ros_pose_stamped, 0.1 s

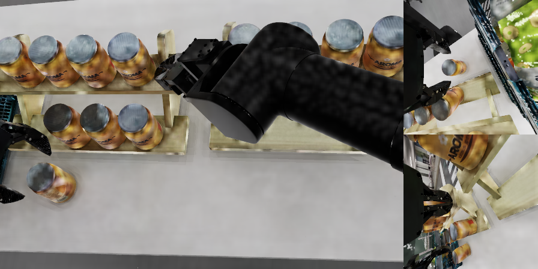R 554 23 153, 44 58 -69, -80 60 0, 0. L 381 282 99, -8 -16 -98, 90 -44 0, 84. Camera 158 -192 853, 35 19 -92, 4 -98 -19
right_pose: {position: {x: 0.5540, y: 0.0225, z: 0.1526}, orientation: {x: -0.411, y: 0.822, z: 0.175, w: 0.353}}
right_gripper: {position: 0.0000}
left_pose: {position: {x: 0.3811, y: 0.2820, z: 0.0986}, orientation: {x: 0.845, y: 0.526, z: -0.076, w: 0.048}}
left_gripper: {position: 0.0843}

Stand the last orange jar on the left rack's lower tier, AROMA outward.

right_pose: {position: {x: 0.5476, y: 0.0193, z: 0.1427}, orientation: {x: -0.414, y: 0.827, z: 0.172, w: 0.340}}
left_pose: {position: {x: 0.3803, y: 0.2802, z: 0.0846}, orientation: {x: 0.846, y: 0.526, z: -0.076, w: 0.047}}
left_gripper: {position: 0.0844}
